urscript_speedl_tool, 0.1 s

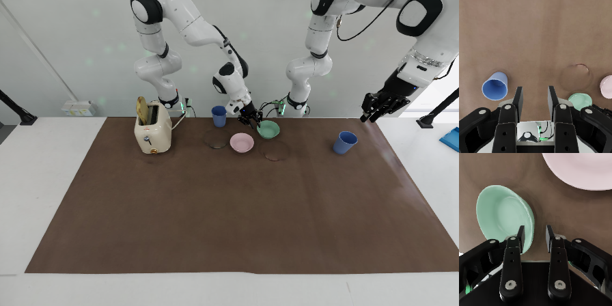R 146 745 719, 46 88 -8, -87 47 16, 33. L 468 449 470, -12 99 0, -99 -12 -6, 33. Camera 790, 1 81 59, 100 -1 0

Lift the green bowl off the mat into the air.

speedl(in_tool([0.002, 0.001, 0.024, 0.00, 0.00, 0.00]), a=5) # right
rq_move(160) # right
speedl(in_tool([-0.069, 0.069, 0.114, -0.16, -0.05, 0.11]), a=5) # left
rq_move(158) # left
